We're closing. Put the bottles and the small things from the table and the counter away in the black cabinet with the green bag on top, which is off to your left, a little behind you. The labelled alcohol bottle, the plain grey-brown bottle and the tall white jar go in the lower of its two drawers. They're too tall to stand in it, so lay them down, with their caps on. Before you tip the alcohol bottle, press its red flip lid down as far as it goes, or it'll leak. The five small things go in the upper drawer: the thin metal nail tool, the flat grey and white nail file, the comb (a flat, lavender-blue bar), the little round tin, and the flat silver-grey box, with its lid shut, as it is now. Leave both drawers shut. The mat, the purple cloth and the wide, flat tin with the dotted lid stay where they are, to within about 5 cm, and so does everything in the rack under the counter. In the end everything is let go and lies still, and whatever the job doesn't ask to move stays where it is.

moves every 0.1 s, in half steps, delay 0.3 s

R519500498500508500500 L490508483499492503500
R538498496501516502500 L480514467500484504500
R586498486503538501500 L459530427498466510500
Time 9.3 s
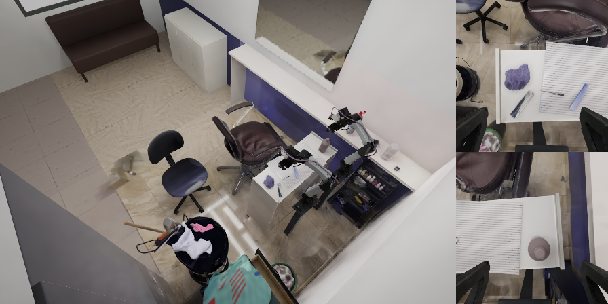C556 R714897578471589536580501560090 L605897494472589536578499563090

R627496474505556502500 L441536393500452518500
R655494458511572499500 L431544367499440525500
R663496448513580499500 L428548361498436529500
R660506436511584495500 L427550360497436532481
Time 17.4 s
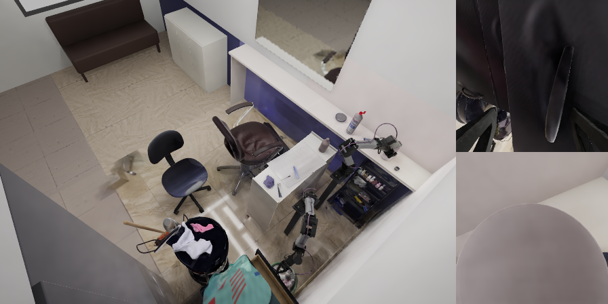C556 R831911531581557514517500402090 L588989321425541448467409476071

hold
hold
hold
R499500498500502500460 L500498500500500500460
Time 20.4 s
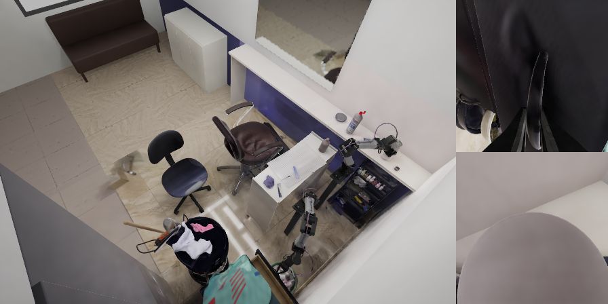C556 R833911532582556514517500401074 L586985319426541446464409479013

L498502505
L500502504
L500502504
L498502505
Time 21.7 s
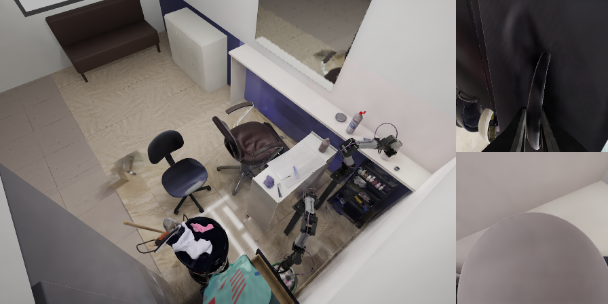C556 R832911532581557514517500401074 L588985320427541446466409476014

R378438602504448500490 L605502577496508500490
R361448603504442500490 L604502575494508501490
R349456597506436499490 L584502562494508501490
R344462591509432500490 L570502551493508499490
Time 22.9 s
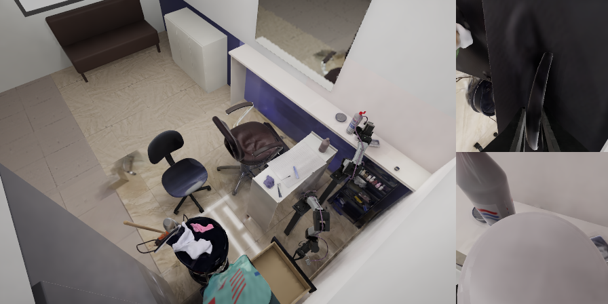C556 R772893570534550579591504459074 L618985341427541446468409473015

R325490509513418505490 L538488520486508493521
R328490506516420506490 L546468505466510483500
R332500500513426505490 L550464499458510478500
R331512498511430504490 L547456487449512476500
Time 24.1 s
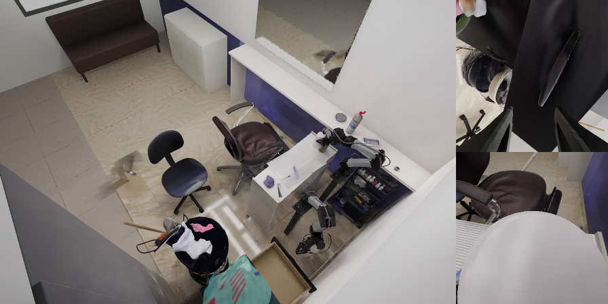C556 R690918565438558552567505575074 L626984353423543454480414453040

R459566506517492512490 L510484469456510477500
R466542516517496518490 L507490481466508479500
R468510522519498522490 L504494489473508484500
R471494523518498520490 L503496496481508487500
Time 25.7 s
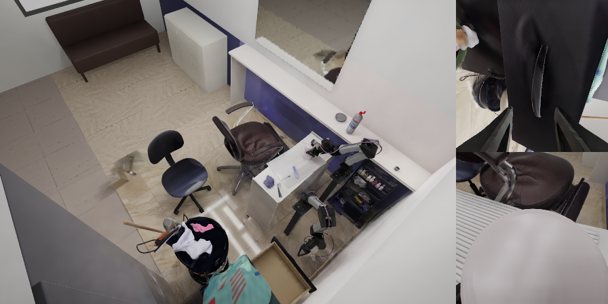C556 R677948561431557544554501584074 L628982348426541447467409477040

L497502504
L497502504
L497502504
L499502503
hold
L499502503
hold
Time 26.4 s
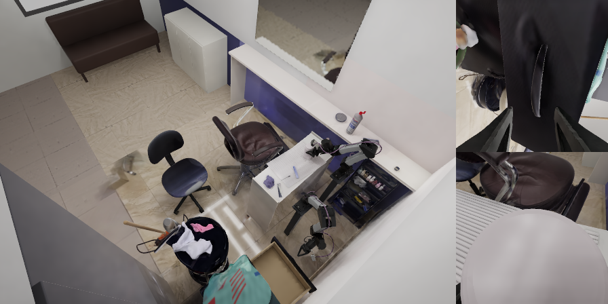C556 R677948561431557544554500584074 L628982348425540447467408477040

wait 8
R503500501500500500517 L496490515499506498500
R504500500500500500517 L491478528496512497500
R511494495500500500515 L464458565486534493500
R512486483 L439434586473552489500
R524466471495496504500 L410428609459572488500
R537456461495494503500 L387438626455584488500
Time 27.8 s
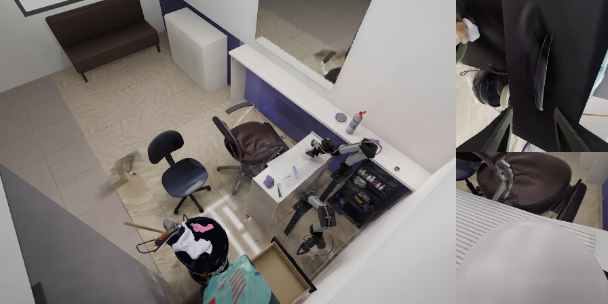C556 R678949562432557547555498583089 L627982352424541450466409476040

R553444453490496502500 L382452639452590492488
R566444447486498498500 L388458648451590494488
R580428463476510500500 L402458648446588499494
R586406482469524506500 L411458650444588504500
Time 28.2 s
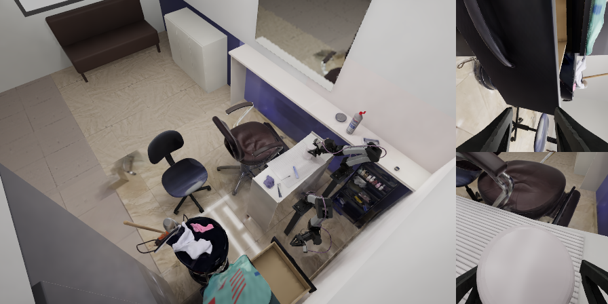C556 R682941560430552550556497583089 L613971368412539471458409505038

R601402508459544512500 L423458651443588509500
R610412517450556515500 L431460654443588511500
R623442522442568514500 L445462656445586515500
R627456516441572516500 L452462657446586517500
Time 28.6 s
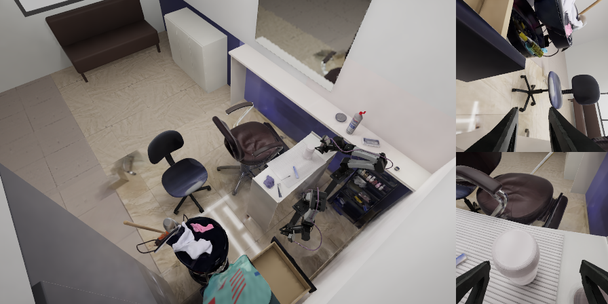C556 R694924560433548557565501576089 L596965391407537505469417546029

R626478505441576516500 L467464655448586520500
R625490499442576518500 L475464653448586522500
R622500487443578520500 L488464647450586526500
R621504481446580521500 L496466646450584526500
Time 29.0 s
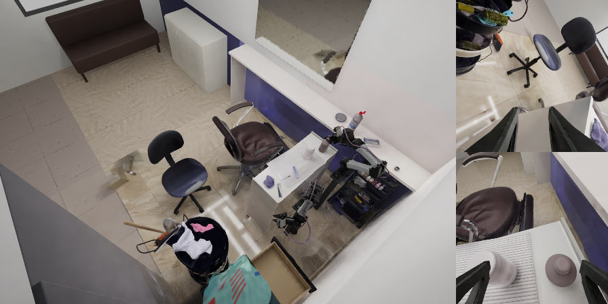C556 R716909570458555572590516540089 L586960415415537537503433574029

R613506467448578522500 L509470642453584527500
R610506461451580523500 L519476639452584525500
R606506452453580527500 L532480629454586524500
R606506448455584528500 L541484624454586524500
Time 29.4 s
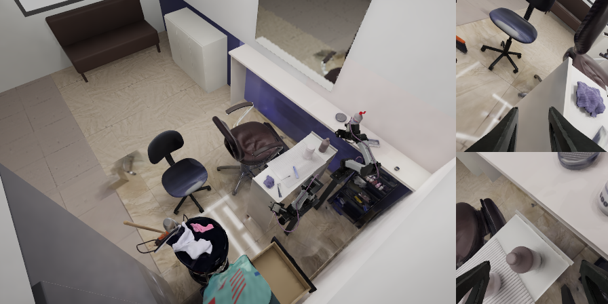C556 R739908573491570571597524489089 L582955440435540564547455576029

R603506447459584530500 L554488618456586523500
R597504448462584531500 L564492613457588522500
R598504454465586534500 L573496603458588520500
R598502460471588536500 L577498592458588520500
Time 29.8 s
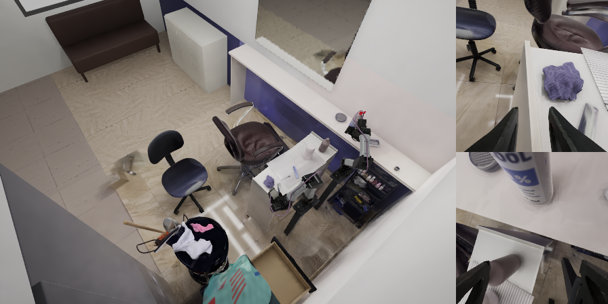C556 R761909570514584552578523442089 L585952463463548579583480552029

R607508474478590537500 L585500582460590519500
R615508486484592536500 L590502573462590518500
R618516502492588535500 L591504561463590520500
R619522513499584531500 L594510553462592518500
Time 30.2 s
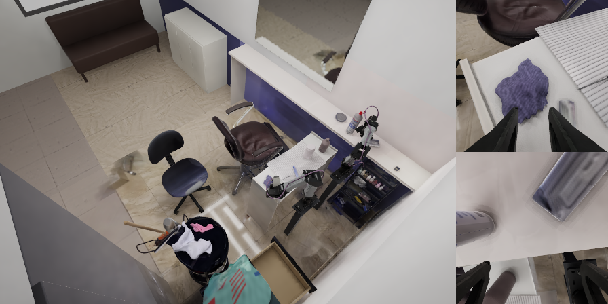C556 R786911566522595522533514407089 L597952484499563578600499502029

R585520511503566525500 L595514542461592516500
R556512511507552519500 L595518533460592514500
R516498506507532514500 L592518521463590515500
R495488504508520512500 L590518513463588515500
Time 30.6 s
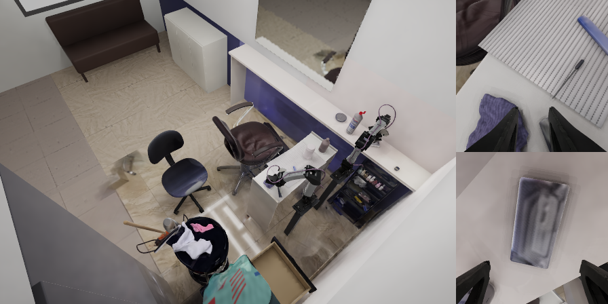C556 R810917567517598508490510401089 L610953497525576561588509453029

R483486501508512512500 L571512500470570512500
R480488500508508512500 L551508491473552508500
R479490499506508513500 L528502480479530503500
R479490499506506513500 L514500478485514501500
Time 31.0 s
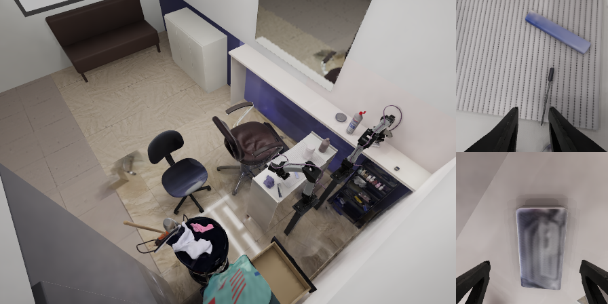C556 R814918568516598507480510403089 L622955504538585537560508420029

R480492500505506511500 L509496478488506499500
R482496500502502510500 L509494481489504496500
R487500500501502506500 L511494481491504495500
R494500501 L511494481491504495500
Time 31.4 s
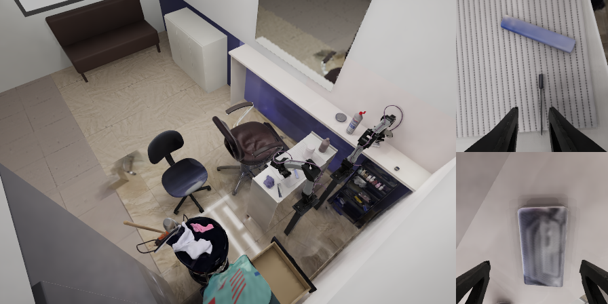C556 R814917568516598509477512403089 L625957505539588526546506412029

L509494487491502495500
L506494490494502496500
L504496494
L503500496
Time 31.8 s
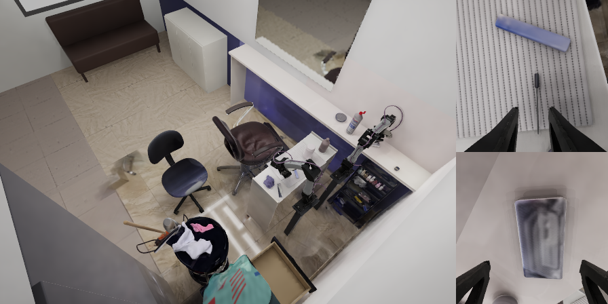C556 R812916568512599510475512404089 L626957503540589523545503411029

hold
hold
hold
hold
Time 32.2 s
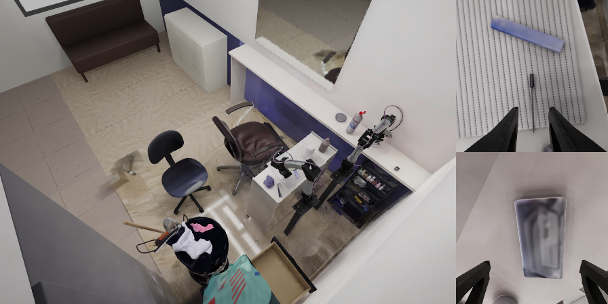C556 R812916568512599510475512404089 L626956502541589521544501410029

hold
L502508504
L505518506501498502500
L514538511501496502500
L523558516
L528568518500494500500
L524568522503492501500
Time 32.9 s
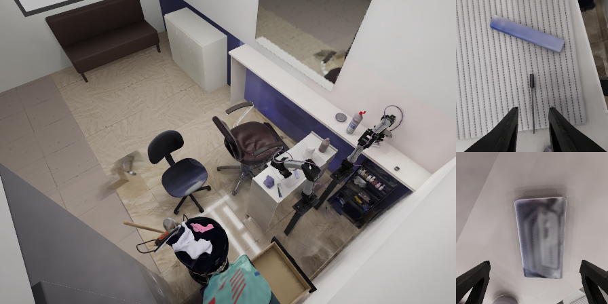C556 R812916568512599510475512404089 L627957502541589521544501410029

L516556524505490502500
L509544524505492502500
L506530522507492501500
L504520518507494501500
